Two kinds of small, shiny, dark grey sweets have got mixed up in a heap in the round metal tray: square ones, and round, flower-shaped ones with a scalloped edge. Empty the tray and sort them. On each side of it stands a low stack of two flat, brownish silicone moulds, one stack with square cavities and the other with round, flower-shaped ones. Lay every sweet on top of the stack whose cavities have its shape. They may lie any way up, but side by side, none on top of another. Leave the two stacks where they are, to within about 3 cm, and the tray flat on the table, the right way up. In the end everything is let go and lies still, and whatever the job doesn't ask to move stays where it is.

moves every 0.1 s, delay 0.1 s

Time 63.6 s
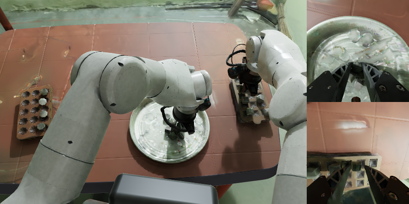C559 R586700389503599514495487599039e574603309 L526711354500600500526500403025e481591318

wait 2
L499493500
L499485500
R500492500 L499469500
R500484500 L498459498
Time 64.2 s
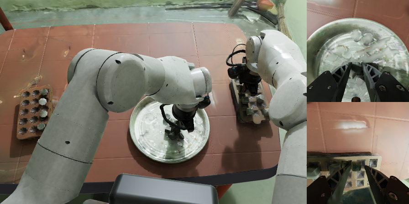C559 R586699388503599513494487599039e574600309 L525704354500600500526500403025e478586317

R487478494500496500500 L477461497
R475478486499493499500 L455469494
R459487479498482498500 L439486491
R449497474497473497500 L435498490499501501490
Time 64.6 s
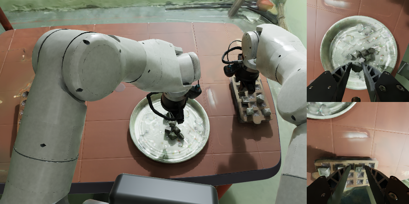C559 R576692384503599513481488597039e572591307 L509691354501600501526501403025e467574314

R449502472496470497500 L432504488
R454501475496470498500 L433502489499501500490
R457501477496470498500e476485498 L433502490
R457501478496470498500e474487499 L434502490499501500490
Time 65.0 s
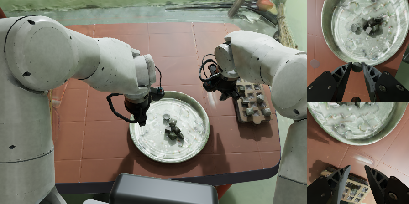C559 R555693374501600507440494580039e564582306 L481693352500600501524501403025e451567312

R460501478496470498500 L434502490
R458501478497470499500 L434502490499501500490
R451502476497470500500 L434502491
R447502473497470500500 L434501491500501500490
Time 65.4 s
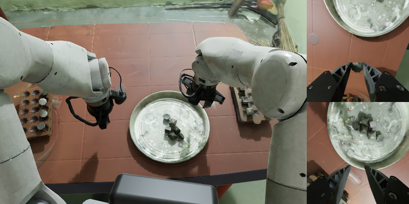C559 R536694365501600502411499546039e555579306 L453694350500600500522500402025e436564307

R452508476498478500500 L434501492
R459514479498486500500 L435501492
R477518487499493500500 L434501494500500500490
R490519494 L434501495500501500490
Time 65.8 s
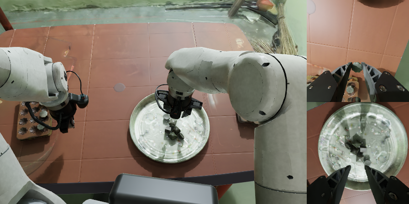C559 R520698358500600500403500524039e547579306 L425695347501600500520500402025e425564303

R499512499 L434501495
R501504501 L434500496
R502500502e507502502 L443500497
Re508502502 L452500498500500501490
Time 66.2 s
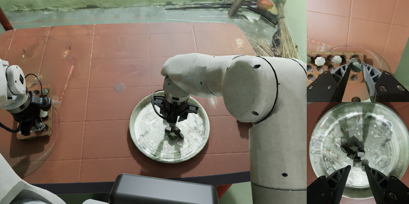C559 R520701357501600500403501524039e546582307 L399695345501600500520500402025e416567300

L467500498
L477500498
L490500500
L497500500
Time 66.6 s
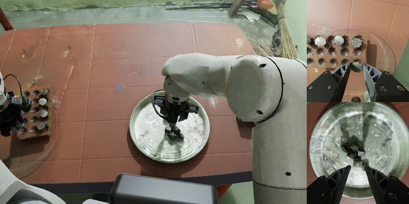C559 R520701357500600500403500524039e548582308 L389695345500600500519500402025e413570299

hold
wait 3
R500506500500496500500 L501506500
R499512500500492500500 L501512500
R499514499499495501500 L500512500
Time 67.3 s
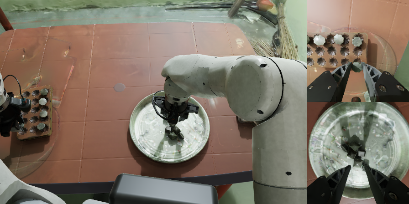C559 R520704357500600500402500518039e548583308 L389698345500600500519500402025e413571300

R499514500 L499510501
R500511501 L499507501
R499509500 L500506500
R499507501 L500503501501500500515
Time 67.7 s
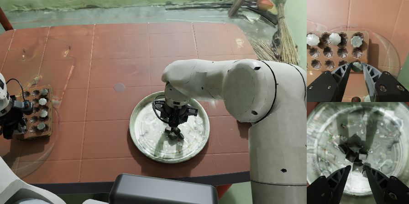C559 R519708357500600499402500517039e548587309 L389701345500600500519500402025e412573301

R499506501 L499501500501500500515
R500503501501500500461 L500500499500500500513
R500501501501500500461
R500500500500500500475
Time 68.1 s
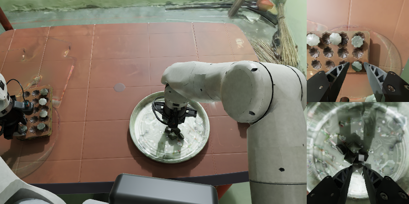C559 R519710357500600500402499517024e547588310 L389701345500600500519500402039e412573301

R500500500500500500476
R500500500500500500476
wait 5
R500492500 L499493500
R500485500 L499485500
R502470502 L510476503
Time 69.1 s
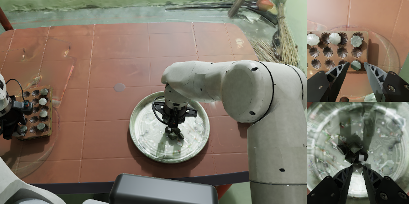C559 R519707357500600500402500517024e548585309 L389698345500600500519500402039e413571300

R503459502 L521471504
R523460513502509499490 L541482508
R542468520503518499490 L558497509
R558484525504524499490 L568503509500500499500
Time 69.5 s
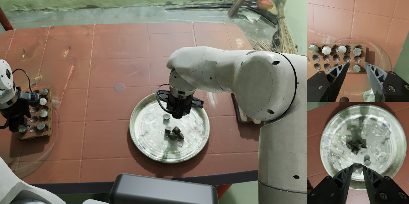C559 R528693361500600501405500530024e553578306 L404691348500600501520501402039e420565300

R561496526505527500490 L567504509499499500500
R560502524505529500490 L566504510499499500500
R557503522505529500490 L566504510500499499500
R554502522505529501490 L566503509
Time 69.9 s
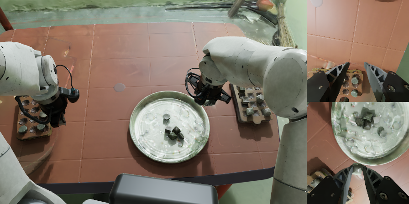C559 R552692370502600508424496565024e563578305 L431692351500600500523500403039e430563304

R554502522505529501490 L566503509500499500500
R555502523505529501490 L566503510500498500500
R556503523505529502490 L566503512
R559503524506528503490 L566503513500499500500
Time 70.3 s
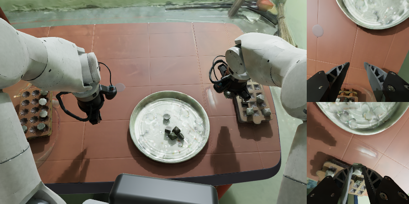C559 R574692379504599514458489590024e572584305 L459693354500600500526500403039e442565310

R561503524506527503490 L566503513
R554502521504522502490 L566502513501499500500
R545502518503516502490 L566502513501498499500
R531502513502510501490 L566502513
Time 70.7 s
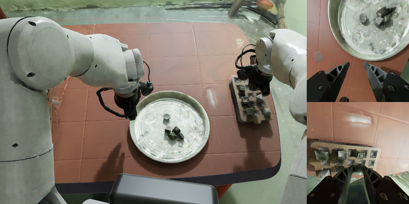C559 R596693387506598519489482598024e579593306 L486694358500600499528499404039e457571314

R521502508501506501490 L565502514
R508501505 L556504512
R504500502 L547505510
L530508507
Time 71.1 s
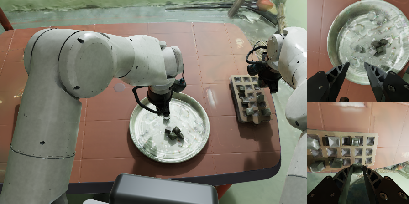C559 R602693390507598520494481598024e580599307 L509696362499600500528500404039e469578317

L518511504
L506508502
L502503501
L501500502
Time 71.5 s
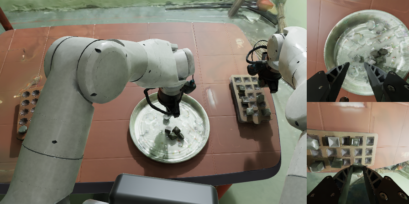C559 R601693390507598520494481598024e580599307 L513698362500600500528500404039e473583318

hold
hold
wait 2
R500506499 L500507499
R500512499 L500514498
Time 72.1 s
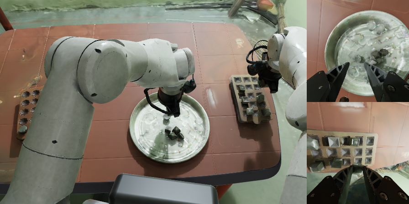C559 R602694389506598519494481598024e580600307 L513699363500600500529500404039e474584318

R500514500 L499521497
R499511501 L500523499
R498508501 L500518500
R498506501 L500512500
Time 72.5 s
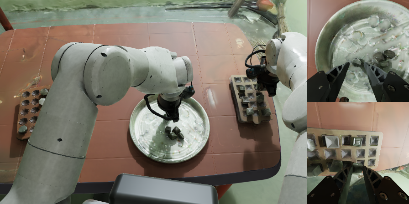C559 R602699389506598519495481598024e580603307 L513708362500600500528500404039e474588320

R499503501501499500517 L500508501
R499500501501499500517 L500507500
R500499500500500499513 L500503501500499500460
L500501501500499500460
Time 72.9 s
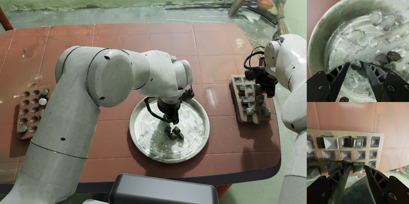C559 R601700389506598520494480598039e580603307 L513710362500600500529500404025e475591320

L499500501500500500475
L499500500500500500475
L499500500500500500475
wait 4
R500492500 L500492500
R500484500 L500484500
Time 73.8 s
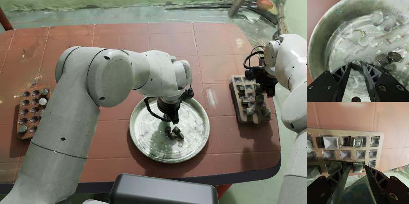C559 R601699389507598520494481598039e580601307 L513709362500600500529500404025e474589320

R486480494 L499469500
R472481486499501501500 L497458499
R451489476498504503500 L474462499
R438497472497507503500 L451472497
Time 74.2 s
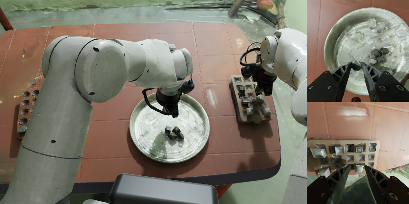C559 R591692384507598519499481598039e578591305 L509695362501600500529500404025e469580317

R430502467495507504500 L436488494500501501490
R431501468495509504500 L435498493
R432501468495510504500 L432503491499502501490
R432501469495510504500 L432502493
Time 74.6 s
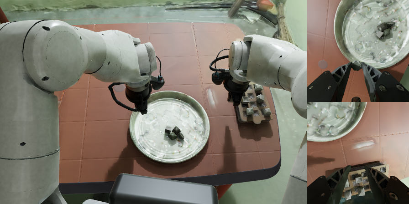C559 R564693372505599511514489598039e572582304 L481692361500600501527501404025e454570314

R433502469495510504500e477491502 L433502493499501500490
R432502469495510503500e475494503 L433502494499502500490
R434502469495508502500 L433501494
R433502469496507503500 L432501495500501500490
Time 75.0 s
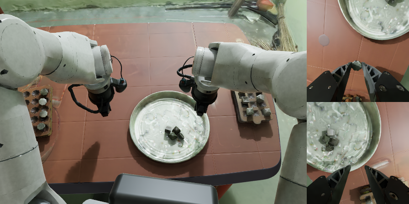C559 R536694360502600503529496595039e564579305 L452693360500600500524500403025e439568311

R442504472497505502500 L432501495500502500490
R450506475498502501500 L433502495
R468509484 L433501497500501500490
R481512490e483504502 L431500498
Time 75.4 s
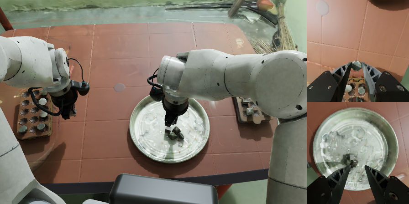C559 R517696351500600501534499594039e557580307 L424694358500600499521499402025e427569308

R493508496e487500500 L431500499501501500490
R499502501 L432500499
R501500503 L441500499
R499500501 L449500499500501501490
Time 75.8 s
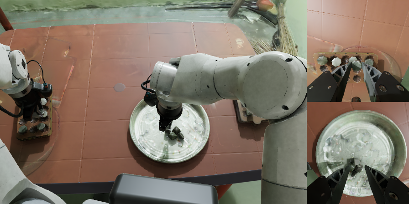C559 R515698350501600500534500594039e553581307 L397695357501600500520500402025e418573306

L465500500
Re494497498 L476500501
Re494497498 L489500502
L495500501
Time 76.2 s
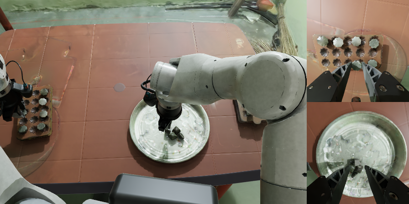C559 R515698350500600500534500594039e552580307 L387695357500600500519500402025e414576305

hold
hold
hold
hold
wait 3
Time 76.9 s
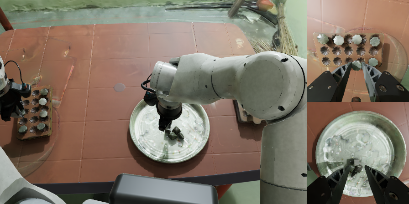C559 R515698350500600500534500594039e552581307 L386695357500600500519500402025e414577306

R500507500500499500500 L500506500
R500514499500498500500 L500512500
R501521498 L500512500
R501523499 L500510501
R501518499 L500507501
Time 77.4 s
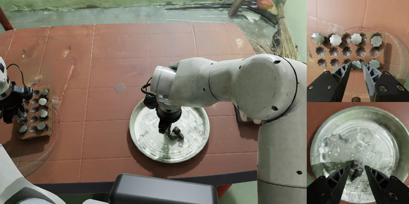C559 R515705349500600500533500594039e551584308 L386699357500600499519499402025e413579307

R501513499 L500506500
R500509500 L500503501501500500516
R500508500 L500501501501500500515
R500504500500500500461 L501500500500500500512
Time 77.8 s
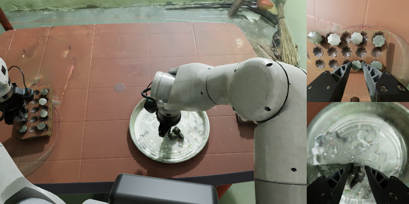C559 R515709349500600500533500594039e550587310 L386701357500600500519500402038e413580307

R501502500500500500461
R501501501500499500475
R501501501500500500484
R501501500500500500484
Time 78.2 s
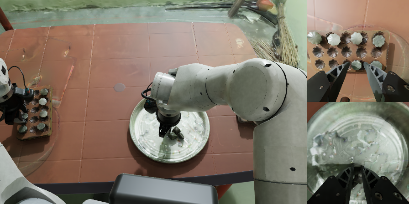C559 R515709349500600500532500595016e550588310 L386701357500600500519500402038e413580307

R501500499500500500484
R501500499
R500500500
R500500500
hold
R500493500 L500491500
R500485500 L500483500
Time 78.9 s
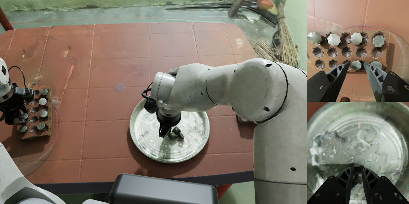C559 R515708349500600500532500595016e551586309 L387700357500600500519500402038e414578306

R502469502 L499470501
R504457502 L499462499
R526461510501497500490 L499467501
R546471516501494500490 L499478500
